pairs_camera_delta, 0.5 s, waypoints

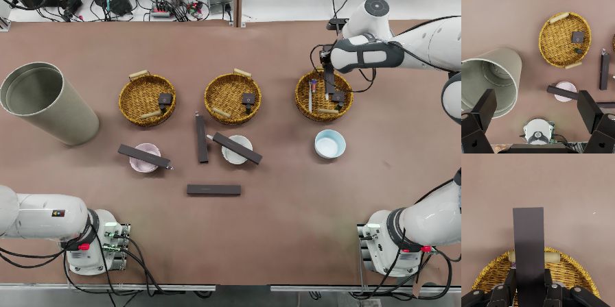R 402 -362 1121, -2 14 99, 100 -1 2, 34. L -491 -395 745, 3 35 94, 100 1 -4, 87. Camera 1054, -1 -35 -94

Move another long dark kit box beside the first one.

R: position x=+4 y=+47 z=+6 rotation rx=+13.0 ry=+1.4 rz=-0.7 grip=-33
